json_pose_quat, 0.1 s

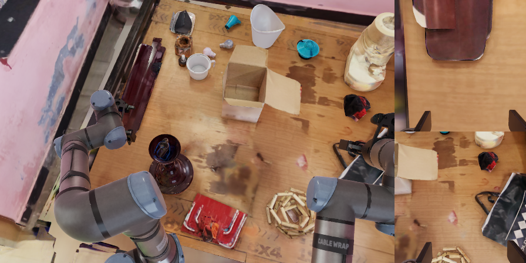R 462 -371 473, 47 -2 -88, -3 -100 0, 87. L 478 434 83, -4 0 -100, 1 -100 0, 87. Camera -4 -2 1363, 42 10 -90, 22 -97 0
{"right": {"position": [0.462, -0.371, 0.473], "rotation": [0.005, 0.970, -0.015, 0.243], "gripper": 0.087}, "left": {"position": [0.478, 0.434, 0.083], "rotation": [0.001, 1.000, 0.005, -0.021], "gripper": 0.087}}

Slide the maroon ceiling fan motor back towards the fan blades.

{"left": {"position": [0.398, 0.383, 0.121], "rotation": [0.002, 0.999, 0.028, 0.022], "gripper": 0.088}}
